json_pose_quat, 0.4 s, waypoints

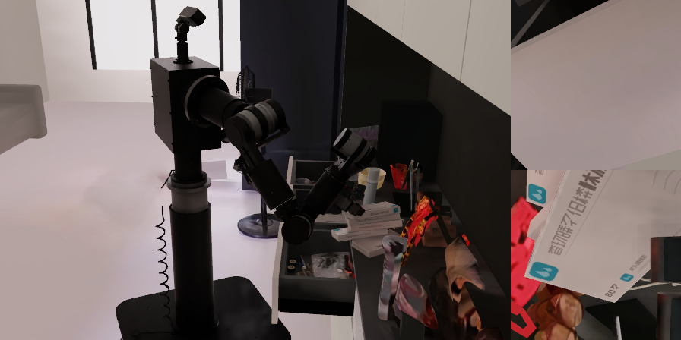R 420 -460 124, 73 -41 -55, -47 -88 4, 47, tips -104 -52 140, -137 -144 126, -81 -126 132, -59 -145 125. L 484 415 -83, 91 29 -30, 29 -96 -4, 114, tips -112 41 144, -161 174 130, -135 196 130, -109 215 121. Base. Camera -482 -1762 821, 36 87 -34, 92 -38 0
{"right": {"position": [0.420, -0.460, 0.124], "rotation": [0.131, 0.858, -0.203, 0.454], "gripper": 0.047, "thumb": [-0.104, -0.052, 0.140], "index": [-0.137, -0.144, 0.126], "middle": [-0.081, -0.126, 0.132], "ring": [-0.059, -0.145, 0.125]}, "left": {"position": [0.484, 0.415, -0.083], "rotation": [0.102, -0.799, -0.107, -0.583], "gripper": 0.114, "thumb": [-0.112, 0.041, 0.144], "index": [-0.161, 0.174, 0.130], "middle": [-0.135, 0.196, 0.130], "ring": [-0.109, 0.215, 0.121]}, "base": [0.000, 0.000, 0.000]}

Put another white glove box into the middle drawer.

{"right": {"position": [0.397, -0.450, 0.163], "rotation": [0.073, 0.864, -0.228, 0.443], "gripper": 0.045, "thumb": [-0.105, -0.052, 0.140]}, "left": {"rotation": [0.102, -0.799, -0.107, -0.582], "ring": [-0.109, 0.215, 0.122]}}
